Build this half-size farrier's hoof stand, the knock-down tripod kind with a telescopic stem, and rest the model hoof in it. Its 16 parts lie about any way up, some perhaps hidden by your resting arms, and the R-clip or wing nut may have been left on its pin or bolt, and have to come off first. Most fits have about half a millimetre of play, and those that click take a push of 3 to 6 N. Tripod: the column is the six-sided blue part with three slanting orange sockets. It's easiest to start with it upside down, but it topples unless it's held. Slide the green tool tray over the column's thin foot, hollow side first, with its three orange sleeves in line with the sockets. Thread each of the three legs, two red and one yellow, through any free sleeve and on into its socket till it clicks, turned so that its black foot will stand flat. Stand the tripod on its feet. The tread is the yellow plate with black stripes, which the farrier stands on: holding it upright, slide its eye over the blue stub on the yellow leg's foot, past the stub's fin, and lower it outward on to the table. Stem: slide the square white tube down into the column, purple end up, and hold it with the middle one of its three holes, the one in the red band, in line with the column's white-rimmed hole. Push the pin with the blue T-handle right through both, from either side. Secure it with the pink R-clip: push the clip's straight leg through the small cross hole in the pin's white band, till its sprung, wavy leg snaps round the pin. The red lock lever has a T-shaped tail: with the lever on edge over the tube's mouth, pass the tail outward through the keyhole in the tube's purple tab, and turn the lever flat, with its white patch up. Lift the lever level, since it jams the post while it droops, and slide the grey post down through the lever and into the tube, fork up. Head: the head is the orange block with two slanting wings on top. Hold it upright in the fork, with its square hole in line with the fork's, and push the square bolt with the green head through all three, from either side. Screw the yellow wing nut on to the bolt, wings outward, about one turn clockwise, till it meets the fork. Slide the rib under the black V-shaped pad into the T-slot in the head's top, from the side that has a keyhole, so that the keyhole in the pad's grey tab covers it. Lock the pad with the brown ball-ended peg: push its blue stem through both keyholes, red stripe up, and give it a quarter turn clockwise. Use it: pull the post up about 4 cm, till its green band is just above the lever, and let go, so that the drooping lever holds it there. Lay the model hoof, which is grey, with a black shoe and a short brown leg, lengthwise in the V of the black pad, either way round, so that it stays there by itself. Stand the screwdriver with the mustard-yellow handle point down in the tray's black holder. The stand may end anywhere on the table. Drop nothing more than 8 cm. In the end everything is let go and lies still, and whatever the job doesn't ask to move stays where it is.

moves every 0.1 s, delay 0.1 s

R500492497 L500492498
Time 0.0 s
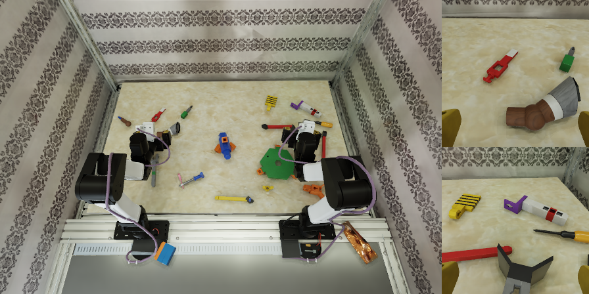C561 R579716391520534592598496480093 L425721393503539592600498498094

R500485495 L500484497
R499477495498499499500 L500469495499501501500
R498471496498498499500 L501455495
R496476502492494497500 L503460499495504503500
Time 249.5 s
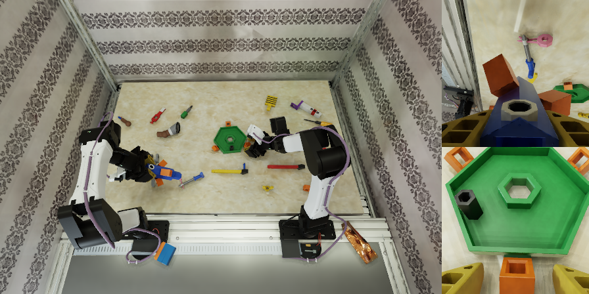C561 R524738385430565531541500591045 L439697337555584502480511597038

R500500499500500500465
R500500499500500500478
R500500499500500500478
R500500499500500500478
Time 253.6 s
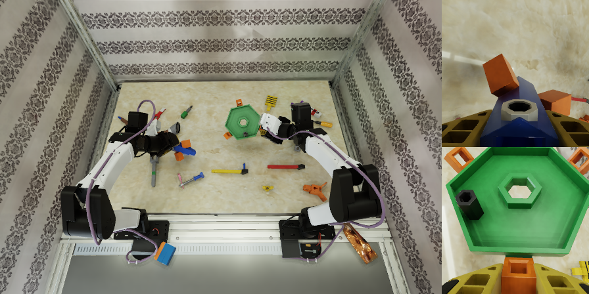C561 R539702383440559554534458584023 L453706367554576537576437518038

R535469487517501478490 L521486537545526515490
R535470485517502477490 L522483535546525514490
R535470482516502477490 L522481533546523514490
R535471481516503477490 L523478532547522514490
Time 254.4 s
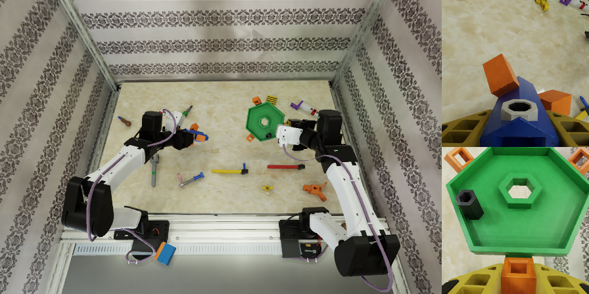C561 R555680369459553574512423562023 L467703377563558553576469443038

R522479491511504474490 L525464520551517512490
R516479500510505473490 L525462518551516511490
R507476511509505473490 L524459515552514510490
R499473518510505473490 L524457513552513509490
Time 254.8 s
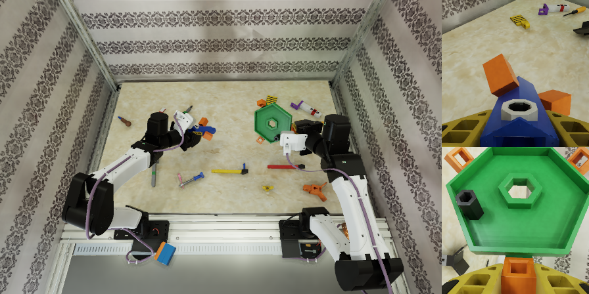C561 R559674364469552580495415553023 L475699380569545557563501423038

R497470523511507474490 L523455509553511508490
R496469524512509474490 L523453506553510508490
R495468523513510475490 L522451502553508507490
R494465521515511476490 L520449500553507506490
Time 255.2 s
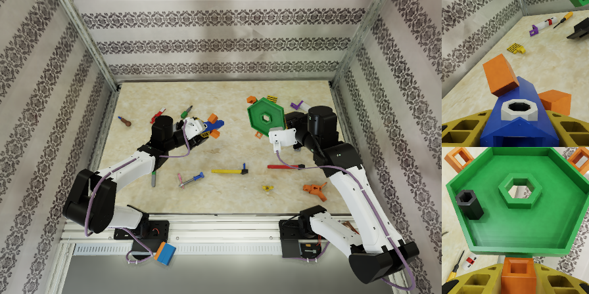C561 R552666368476551582474415545023 L483693379575531558548536420038

R492459518517512478490 L518448496554505504490
R490456516518512479490 L516448494553504503490
R487454513518513481490 L514448490553502502490
R486453510519514482490 L512445487553501501490
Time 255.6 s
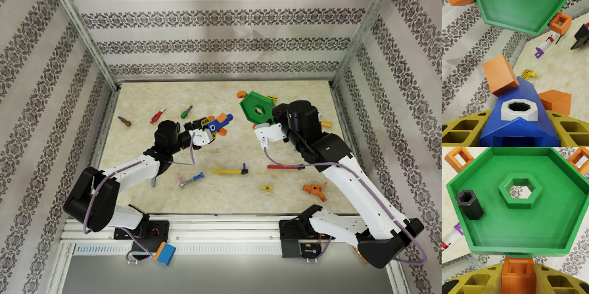C561 R543658370484546588457417535023 L491686376581514557534567434038

R485452505519515484490 L510444484553499499490
R485452501520515485490 L508444481553498498490
R485454496520516487490 L505445478552496496490
R486456493520517488490 L502445476552495495490
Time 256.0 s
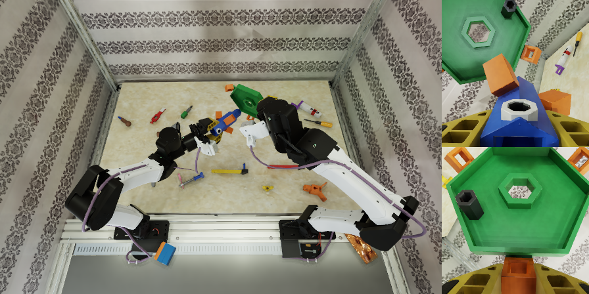C561 R532647369490535593445420524023 L496678371585497553526589463038

R490468493518517491490 L498445475549494494490
R494481494516517494490 L497444473547495492490
R501490498513515497490 L494448475540495491490
R504498502510514498490 L495449474535497489490
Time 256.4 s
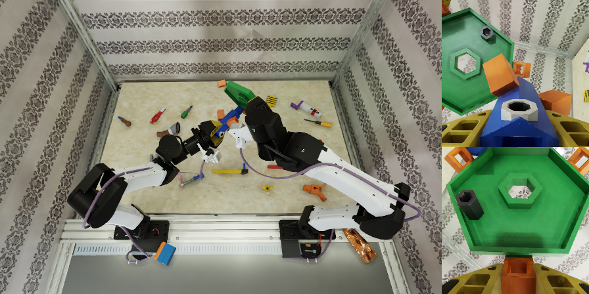C561 R526640364497523597438423516023 L498673368584485552521597494038

R505502505507512498490 L495452475528500489490
R504502504505510499490 L494455479523500488490
R504498503505509499490 L491465487517498490490
R504498503505509499490 L490470490514498490490
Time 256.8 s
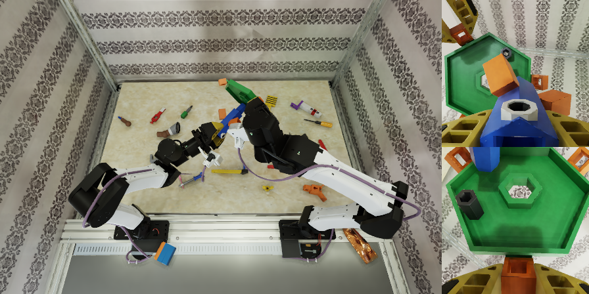C561 R526640365500520598438423516023 L499668364585475547523597509038

R504499503504509499490 L491473490512498491490
R504499503504509499490 L491474490511498491490
R504500503503508499490 L492477491510498492490
R504499502503507499490 L492479493509499493490
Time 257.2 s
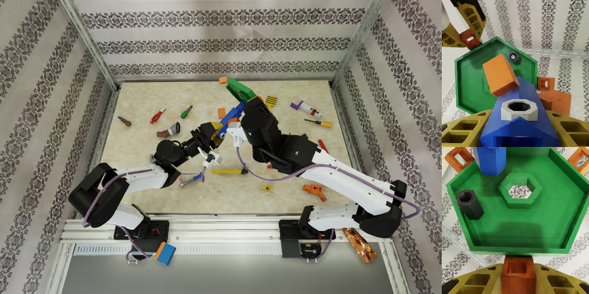C561 R526640365503519598439423516023 L499666363584472546525596513038

R505498501502505499490 L493479495507498493490
R505498500502504500490 L494482496506499494490
R504499500 L495487498504499495490
L496491499503499497490
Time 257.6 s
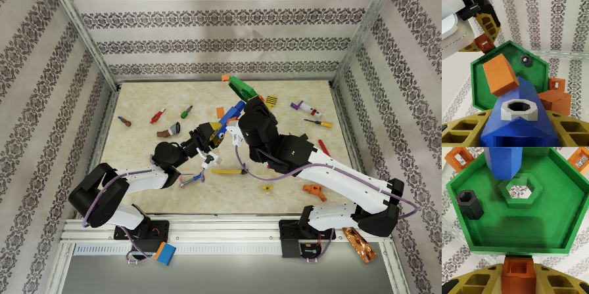C561 R527640366508516598439422517023 L498663361583466544529594518038

L497495500
L498499502
L498500502
L499501502
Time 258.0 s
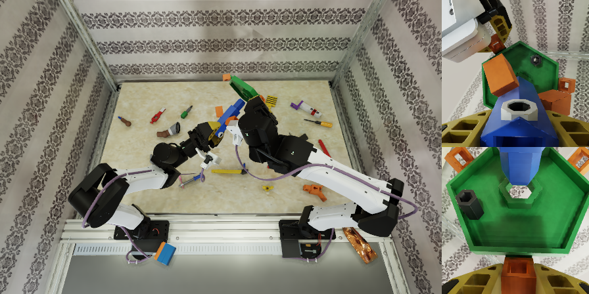C561 R527640366509516598439422518023 L498661360582463543531593521038

L499501502
L500502502
L500503502
L501503501
L501502501
L501503501
L501503501
R500500499 L501502501
R500500498 L501503501
R499500497 L501502501
R499501496 L501502501
R498502495 L500502501
R498503494
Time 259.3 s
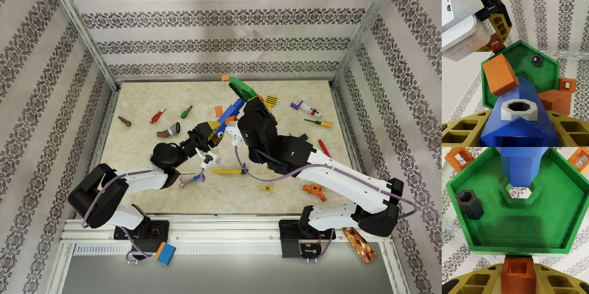C561 R526640365507516598439423517023 L498661361582463544531593521038

R498503494
R500504495
R502504497
R503504498
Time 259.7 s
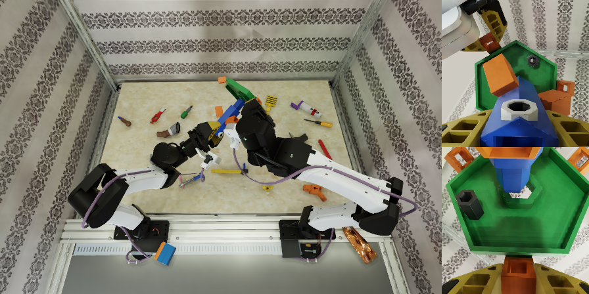C561 R524640364505515599439422515023 L498661361582464544530593520038

R503504499499503499490
R503504499
R503504500
R503503500
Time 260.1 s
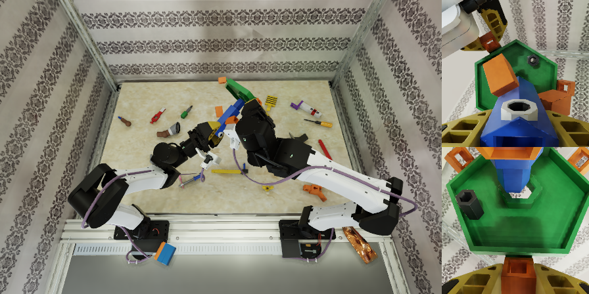C561 R525640363506516599439422516023 L498661361582464544530593520038

R502503500
hold
hold
hold
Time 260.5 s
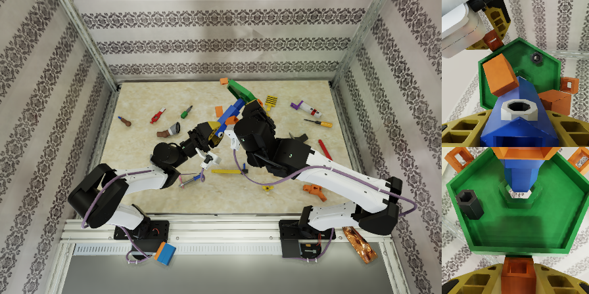C561 R525641363508516598439423518023 L498661361582464544530593520038

R500498500
R500497500
R500497500
R500497500
R500497500
R500497500
R500497500
R500498500
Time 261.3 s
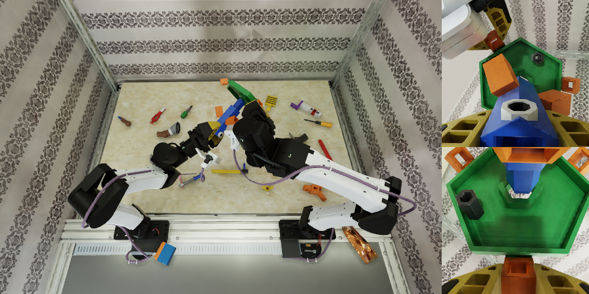C561 R525641363508516598439423518023 L498661361582464544530593520038

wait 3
R500500499
R499500498
R500500498
R500500498
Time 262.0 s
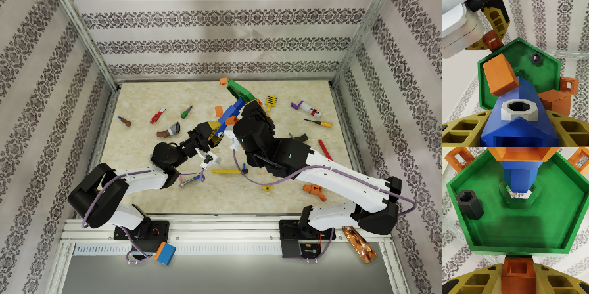C561 R525641363508516598439423517023 L498661361582464544530593520038

hold
hold
hold
hold
hold
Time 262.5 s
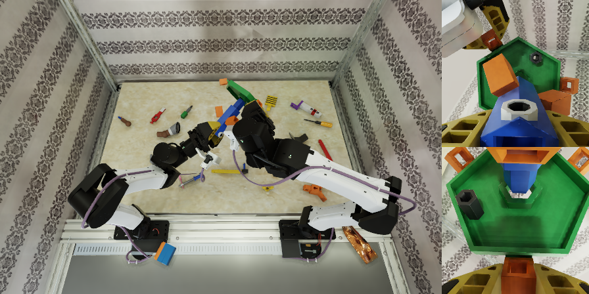C561 R525641363508516598439423517023 L498661361582464544530593520038

hold
hold
hold
hold
